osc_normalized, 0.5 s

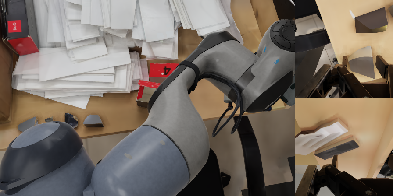R 353 -506 403, 51 -1 -86, -1 100 -2, 87. L 252 -315 18, 0 -13 -99, 97 -24 3, 54. Camera 6 -11 861, 32 0 -95, -13 -99 -5

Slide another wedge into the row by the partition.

[0.000, 0.000, 0.000, 0.000, 0.000, 0.000, -1.00, 0.002, 0.005, 0.003, -0.004, -0.001, 0.000, -0.33]
